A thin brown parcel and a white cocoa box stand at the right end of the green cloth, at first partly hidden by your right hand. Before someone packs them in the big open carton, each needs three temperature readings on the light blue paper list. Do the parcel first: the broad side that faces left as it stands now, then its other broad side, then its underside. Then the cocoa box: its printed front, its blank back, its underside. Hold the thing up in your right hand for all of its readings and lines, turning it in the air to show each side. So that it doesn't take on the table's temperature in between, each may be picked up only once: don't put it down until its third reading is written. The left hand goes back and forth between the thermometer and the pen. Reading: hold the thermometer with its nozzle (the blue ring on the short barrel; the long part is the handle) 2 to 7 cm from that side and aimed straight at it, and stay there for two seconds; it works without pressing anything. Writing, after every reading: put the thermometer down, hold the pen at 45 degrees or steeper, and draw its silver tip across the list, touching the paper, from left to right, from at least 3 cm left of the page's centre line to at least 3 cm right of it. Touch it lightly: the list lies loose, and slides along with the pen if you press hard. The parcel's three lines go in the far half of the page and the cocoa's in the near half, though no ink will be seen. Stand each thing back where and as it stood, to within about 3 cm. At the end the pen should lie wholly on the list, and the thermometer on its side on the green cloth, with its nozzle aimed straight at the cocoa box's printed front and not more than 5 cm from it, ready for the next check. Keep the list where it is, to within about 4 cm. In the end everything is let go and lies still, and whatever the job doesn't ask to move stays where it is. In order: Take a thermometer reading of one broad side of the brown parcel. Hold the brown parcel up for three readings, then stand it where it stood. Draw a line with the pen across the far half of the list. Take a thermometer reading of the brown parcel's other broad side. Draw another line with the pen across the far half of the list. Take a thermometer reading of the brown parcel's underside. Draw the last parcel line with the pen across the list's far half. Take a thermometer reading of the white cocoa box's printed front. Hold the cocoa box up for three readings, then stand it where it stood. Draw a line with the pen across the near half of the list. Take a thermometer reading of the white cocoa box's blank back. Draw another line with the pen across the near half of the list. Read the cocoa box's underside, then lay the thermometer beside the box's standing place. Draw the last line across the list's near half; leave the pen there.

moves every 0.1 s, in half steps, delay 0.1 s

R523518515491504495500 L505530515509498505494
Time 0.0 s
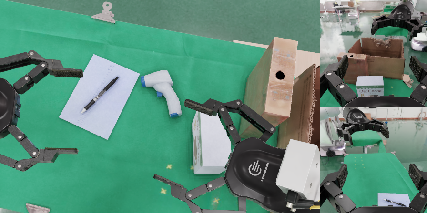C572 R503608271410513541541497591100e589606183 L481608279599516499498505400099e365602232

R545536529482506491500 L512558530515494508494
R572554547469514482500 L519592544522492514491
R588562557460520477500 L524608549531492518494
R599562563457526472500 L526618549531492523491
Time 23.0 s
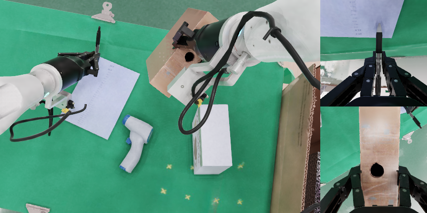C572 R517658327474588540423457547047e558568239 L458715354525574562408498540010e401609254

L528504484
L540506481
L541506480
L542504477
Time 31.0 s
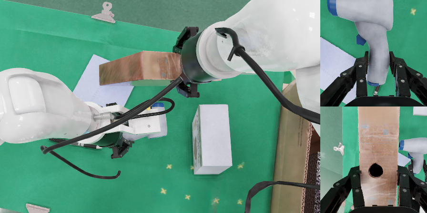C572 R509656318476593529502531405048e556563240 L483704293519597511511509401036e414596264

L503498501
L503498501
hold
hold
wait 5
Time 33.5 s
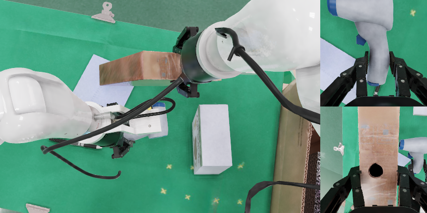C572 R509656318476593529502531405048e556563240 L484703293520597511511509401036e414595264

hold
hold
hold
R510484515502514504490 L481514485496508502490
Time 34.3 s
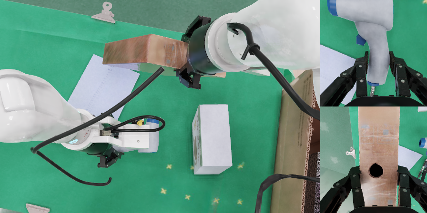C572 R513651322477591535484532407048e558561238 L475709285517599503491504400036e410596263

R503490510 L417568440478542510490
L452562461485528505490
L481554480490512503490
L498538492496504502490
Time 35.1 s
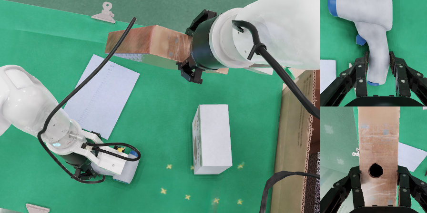C572 R514649324477590538480533408048e559560238 L462725276509599486465490407043e413602261

L498502496500500500506
L495502498
L493502499
L493502499
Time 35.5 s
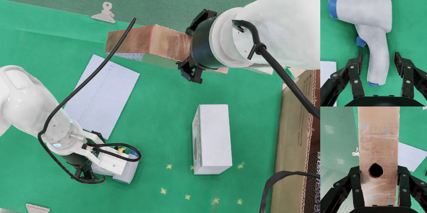C572 R514649324477590538480533408048e559560238 L462725276510599486465491407055e412601261

L490474503
L487446506
L457438534503488483495
L423444557504478467495
L389482574503470465482
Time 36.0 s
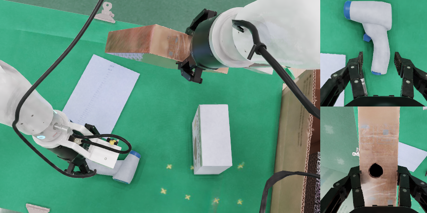C572 R514649324477590538480533408048e559560238 L459715280520597488467495406053e403598260

L406512572501470462484
L448532539498476474481
L486538513496484487489
L513522498497496493494
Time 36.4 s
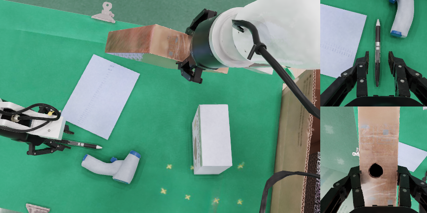C572 R514649324477590538480533408048e559560238 L444717292541591495482502402032e385600252

L506508495
L500502496
L497504495
L497504495
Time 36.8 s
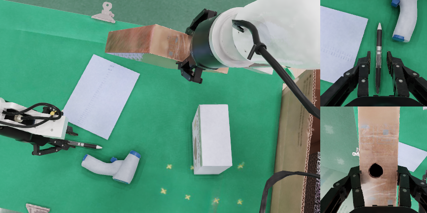C572 R514649324477590538480533408048e559560238 L446719292543590494484501401028e387602252

L498502496
L496502497
L498502496
L498502496
L498502496
L498502496
L498502496
L498502496
L505514496
L511528495500502500500
L514538493
L515538495500502500500
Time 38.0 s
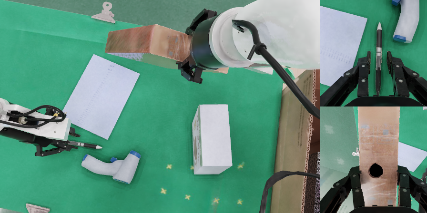C572 R514649324477590538480533408048e559560238 L447723292543590494483502401028e390604252

L512526497
L507514497
L502506499500502500471
L499504498500502500471e511502504
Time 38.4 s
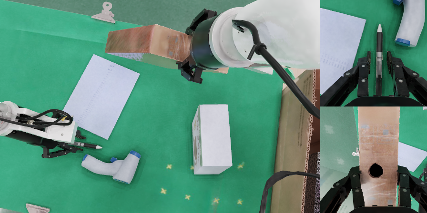C572 R514649324477590538480533408048e559560238 L449727292543590494482502402023e393606253

L501480502506508499483
L500458504514516502491
L495452545539542508491
L495454580562566512491
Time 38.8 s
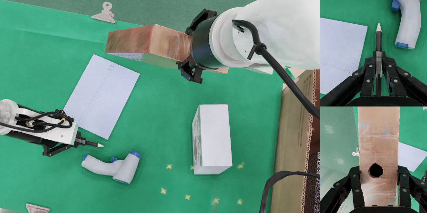C572 R514649324477590538480533408048e559560238 L450721294542591498472511405010e389604252

L501456608566572517491
L502464615563572520491
L508468621561572526491
L511474619560570531491
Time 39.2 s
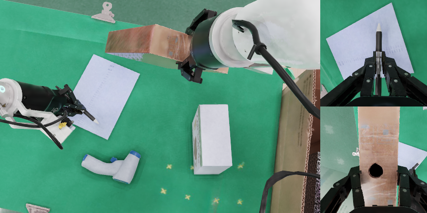C572 R514649324477590538480533408048e559560238 L451713316535591520426540446010e386600253

L515478617558570536491
L514484616558570541491
L511496601553566545491
L507506588550562547491
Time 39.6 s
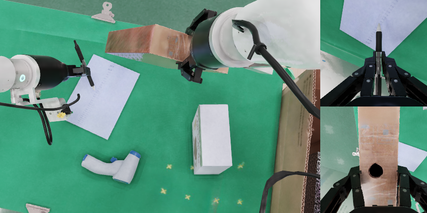C572 R514649324477590538480533408048e559560238 L454708341526587543404526507010e393599257

L507518552532544533491
L502526521518522518491
L496522502507508510491
L496510497
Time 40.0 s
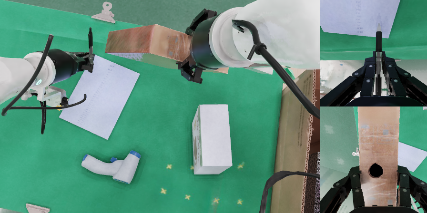C572 R514649324477590538480533408048e559560238 L455711350522581554406502535010e399602258

hold
hold
L496502497
L496502497
hold
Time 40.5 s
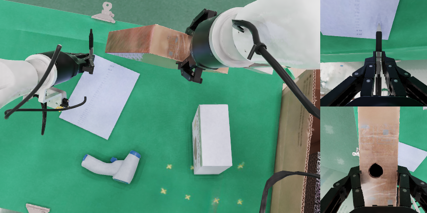C572 R514649324477590538480533408048e559560238 L455711350521581554407501536010e400602258

L496502500
L496504500
L496502500
hold
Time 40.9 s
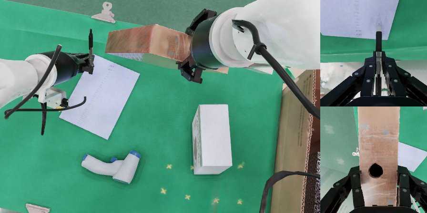C572 R514649324477590538480533408048e559560238 L455711350521581554407501536010e400602258

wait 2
R521488498496516502490 L501506493
R541474498494534505490 L501512488
R547466491490554512490 L497516490
R546468484487568520490 L496514497
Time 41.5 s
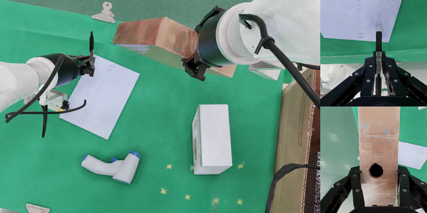C572 R518646324480590539461529412047e560558237 L455713349521581554407501536010e399603257

R529478473483566524490 L500512500
R513488463478564528490 L507514497
R491498453475564532490 L511510495
R478502451474564533490 L513506494
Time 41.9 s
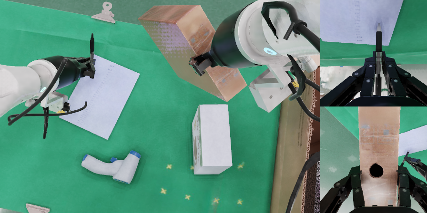C572 R523642318482592535419506441047e560554236 L455715349521581554407500536010e400604257

R471508445470562530490 L523506487
R468512442467560529490 L533506482
R457516439465560528490 L540506478
R455520435460560528490e486494507 L540506476
